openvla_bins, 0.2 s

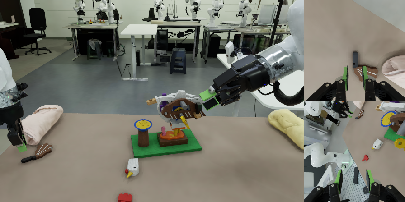R 149 -2 581, -88 46 14, 36 45 82, 51. L -451 153 731, 0 89 45, -44 -40 80, 30. Camera 541, 0 -89 -45

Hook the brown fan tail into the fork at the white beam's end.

128 128 127 128 128 128 146 126 142 134 128 128 128 88
